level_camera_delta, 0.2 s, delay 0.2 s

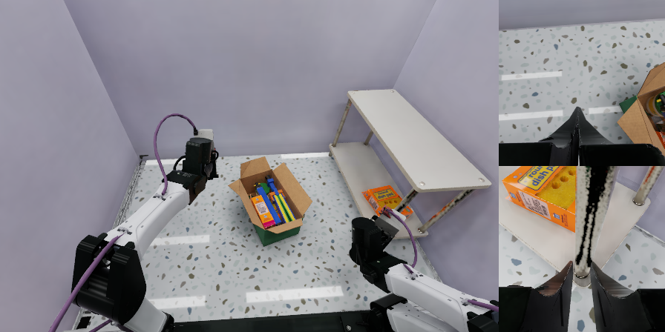R 437 705 365, 73 21 65, 67 -3 -74, 19. L -143 580 541, -1 47 88, 100 0 1, 0. Camera 812, 0 73 69, 100 0 0

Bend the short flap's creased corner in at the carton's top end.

R499497502502501500526 L500500500
